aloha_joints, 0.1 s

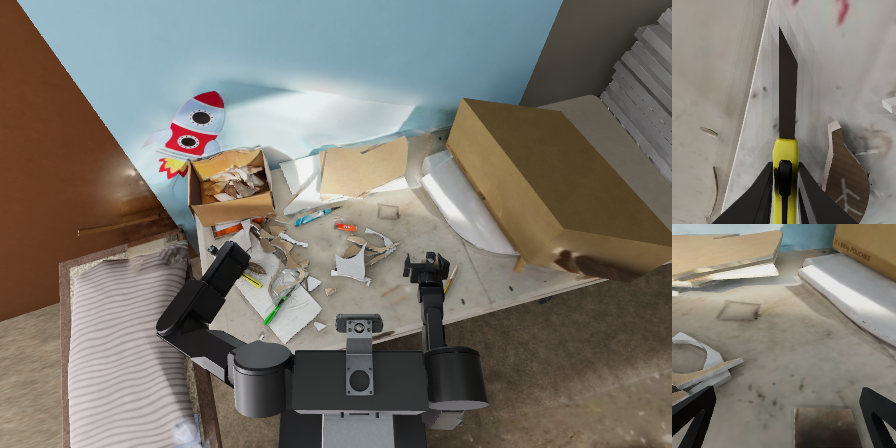R joints 5 5 -2 -106 -5 0 32, 441 -234 102, 93 -1 -36, 0 -100 1, 99. L joints 37 -48 -48 83 97 81 -51, 406 400 33, 0 0 -100, 86 -52 0, 16. Camera -110 25 1355, 47 3 -88, 2 -100 -2
[0.654, -0.830, -0.844, 1.453, 1.685, 1.416, -0.891, 0.16, 0.081, 0.094, -0.030, -1.847, -0.091, -0.007, 0.562, 0.99]

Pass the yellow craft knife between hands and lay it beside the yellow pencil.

[0.663, -0.834, -0.845, 1.455, 1.688, 1.417, -0.897, 0.03, 0.081, 0.094, -0.030, -1.847, -0.091, -0.007, 0.562, 0.99]
